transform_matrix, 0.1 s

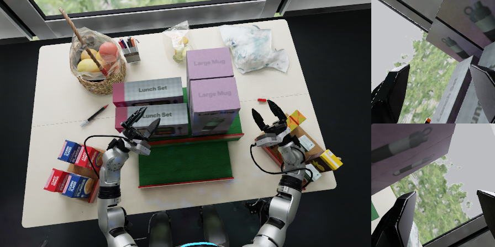R 425 -244 262, 84 48 23, 2 -46 89, 62. L 422 95 280, 65 -73 22, -26 -48 -84, 62. Camera 177 5 926, 31 -1 -95, -9 -100 -1
right matrix: -0.534 0.020 0.845 0.425 0.744 -0.464 0.482 -0.244 0.401 0.886 0.233 0.262; gripper: 0.062
left matrix: -0.716 -0.261 0.647 0.422 -0.486 -0.479 -0.731 0.095 0.501 -0.838 0.216 0.280; gripper: 0.062

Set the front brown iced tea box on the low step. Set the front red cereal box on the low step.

right matrix: -0.527 0.020 0.849 0.415 0.671 -0.603 0.431 -0.259 0.521 0.797 0.305 0.248
left matrix: -0.670 -0.286 0.686 0.409 -0.401 -0.638 -0.657 0.127 0.625 -0.715 0.313 0.276; gripper: 0.082
